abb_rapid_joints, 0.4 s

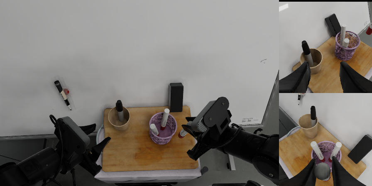R joints 41 51 -56 8 52 -9, 181 -107 258, 51 53 -68, 72 -70 0, 17. L joints -44 41 -50 -1 49 0, 161 128 251, 62 -56 -55, -70 -71 -6, 41. Camera 14 15 813, 43 1 -90, -2 -100 -2
T_ROB_R: MoveAbsJ [40.6,51.4,-55.6,8.0,52.2,-8.8], vmax, fine, tool0;
T_ROB_R: g_MoveTo 16.7;
T_ROB_L: MoveAbsJ [-44.4,41.1,-50.3,-0.6,48.7,0.1], vmax, fine, tool0;
T_ROB_L: g_MoveTo 41.0;

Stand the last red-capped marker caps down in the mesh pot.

T_ROB_R: MoveAbsJ [42.6,54.9,-42.6,11.0,29.0,-11.9], vmax, fine, tool0;
T_ROB_R: g_MoveTo 1.1;
T_ROB_L: g_MoveTo 42.0;
